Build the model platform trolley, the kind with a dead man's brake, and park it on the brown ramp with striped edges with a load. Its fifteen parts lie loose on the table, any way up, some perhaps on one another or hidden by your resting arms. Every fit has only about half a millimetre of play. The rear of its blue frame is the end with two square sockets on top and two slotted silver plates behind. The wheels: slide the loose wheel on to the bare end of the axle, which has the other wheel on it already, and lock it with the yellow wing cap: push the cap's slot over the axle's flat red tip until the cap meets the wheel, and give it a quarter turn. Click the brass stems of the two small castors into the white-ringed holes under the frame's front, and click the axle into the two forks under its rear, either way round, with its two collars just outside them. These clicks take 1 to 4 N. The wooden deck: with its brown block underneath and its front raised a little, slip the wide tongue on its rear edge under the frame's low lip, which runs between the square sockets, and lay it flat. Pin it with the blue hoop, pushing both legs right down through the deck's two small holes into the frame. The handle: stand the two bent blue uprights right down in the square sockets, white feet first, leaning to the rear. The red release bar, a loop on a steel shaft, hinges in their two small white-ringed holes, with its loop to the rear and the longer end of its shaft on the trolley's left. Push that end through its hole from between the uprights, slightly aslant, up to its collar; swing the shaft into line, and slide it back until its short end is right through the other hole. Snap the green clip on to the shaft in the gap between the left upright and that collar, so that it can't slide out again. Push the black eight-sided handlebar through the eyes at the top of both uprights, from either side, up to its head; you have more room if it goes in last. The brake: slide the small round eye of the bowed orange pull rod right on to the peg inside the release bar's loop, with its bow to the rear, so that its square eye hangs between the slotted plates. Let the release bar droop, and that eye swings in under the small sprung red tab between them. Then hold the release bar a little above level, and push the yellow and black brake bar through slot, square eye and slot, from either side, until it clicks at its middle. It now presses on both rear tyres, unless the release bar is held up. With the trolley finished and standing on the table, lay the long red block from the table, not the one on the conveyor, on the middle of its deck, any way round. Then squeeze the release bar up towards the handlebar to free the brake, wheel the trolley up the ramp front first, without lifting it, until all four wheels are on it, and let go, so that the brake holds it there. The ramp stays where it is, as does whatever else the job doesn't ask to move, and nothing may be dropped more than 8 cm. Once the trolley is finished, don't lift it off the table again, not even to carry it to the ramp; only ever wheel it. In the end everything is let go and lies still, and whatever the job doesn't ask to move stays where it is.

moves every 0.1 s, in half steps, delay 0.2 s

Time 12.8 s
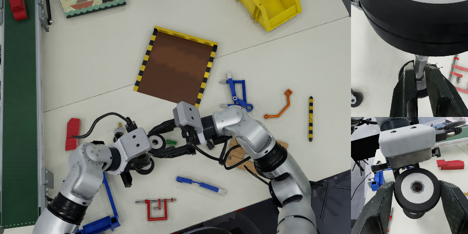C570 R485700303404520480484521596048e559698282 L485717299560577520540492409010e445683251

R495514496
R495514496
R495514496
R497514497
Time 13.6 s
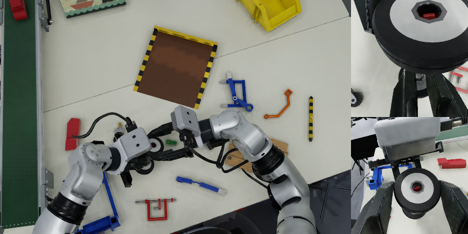C570 R484703302404520480484520597048e558700281 L485717300560577520540492409010e445683251

R498514495
R499508497
R499504497
R499504497
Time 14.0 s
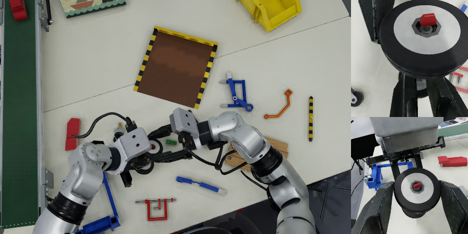C570 R484705302404520480484521596048e558700280 L485717300560577520540493409010e445683251

R499504497
R499504497
R499504497
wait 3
R500500500500500500517
R500498500500500500517
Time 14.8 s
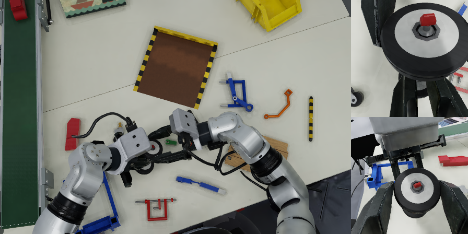C570 R484705301404520480484521596048e558700280 L485717300560577520540493409010e445683251

R500498500500500500514
hold
hold
hold
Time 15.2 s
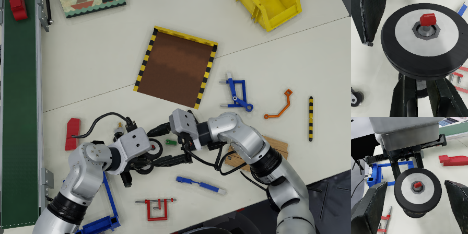C570 R484705301404521480484522596063e558701280 L485717300560577520540493409010e445683251

R502498501502500501460
R500498500502500501460
R501498503500500500460
R502500501500500500460
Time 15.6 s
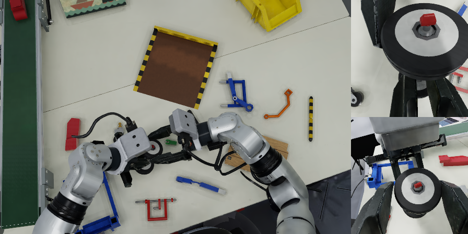C570 R484705301404521480484521596048e558701280 L485717299560577520540492409010e445683251

R502500501500500500460
R500498500500500500460
hold
hold
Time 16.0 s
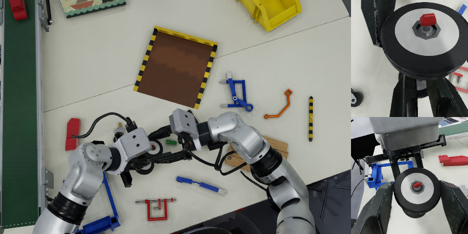C570 R484705301404521480484521596048e558700280 L485717299560577520540492409010e445683250

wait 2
L500500500504498489508
L500500500508498477500
L502496501513496471500
L501492503515496469500
L501490504515496469500
L502490505515496469500
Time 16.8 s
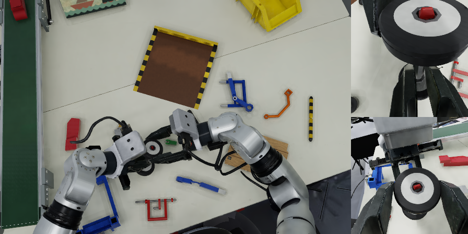C570 R484705301404521479484522596048e558700280 L485718299570567525540491409010e444687246

L502490505515496469500
L501490504515496469500
L501490504512498479500
L499492502506500489500
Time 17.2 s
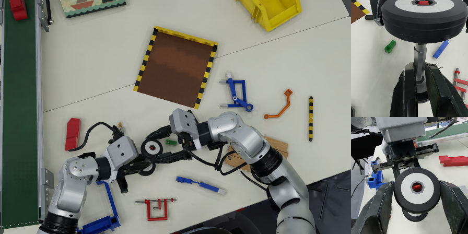C570 R484705301404521480484521596048e558700280 L486718299580551531541491409010e443691242

L499494502
hold
hold
hold
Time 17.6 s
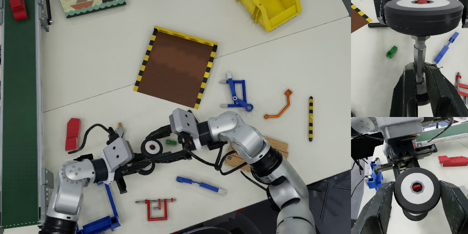C570 R484705302404521480484521596048e558700280 L485717300582547532541492409010e443693241

hold
hold
hold
hold
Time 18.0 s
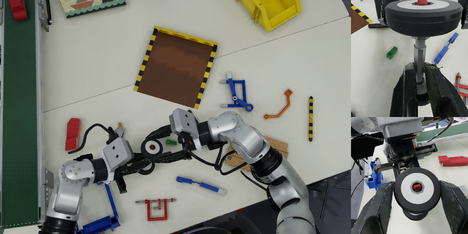C570 R484705302404521480484521596048e558700280 L485717300582547533541492409010e443693241

hold
L501500498500500500490
hold
hold
hold
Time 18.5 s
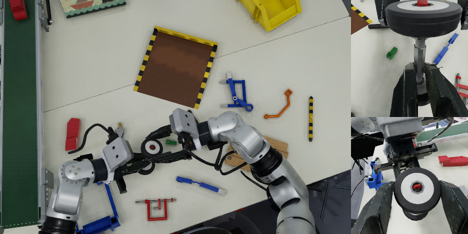C570 R484705301404521480484521596048e558700280 L486717300582546533541492409009e443693241

hold
L502496501
L502492501
L502490501
L503490503
R499500502500500500517 L503492503
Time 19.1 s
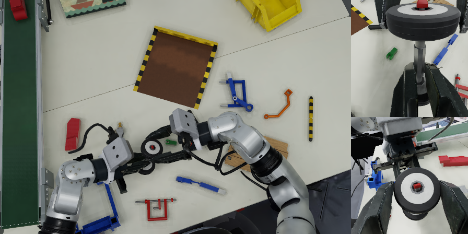C570 R484705301404521479484521596048e558700280 L486716300582546533541492409009e443693241

R499502502500500500517 L501494503
R500500500500500500514 L501496503
L502496501
hold
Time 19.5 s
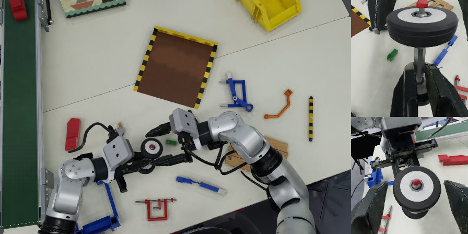C570 R484706302404521480484522596063e558700280 L486716300582547533541492409009e443692241

hold
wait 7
R518496504
R533492508
R543490509
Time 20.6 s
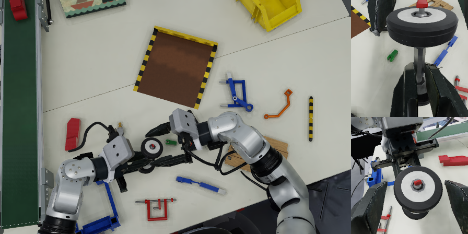C570 R484705302404521480484521596063e559700280 L486715300582547533541492409009e443692241

R544488507
R557502507501510496460 L484500492507498511492
R569516508505522491460 L466500483515498522492
R556516505505522491471 L467502484515498522492
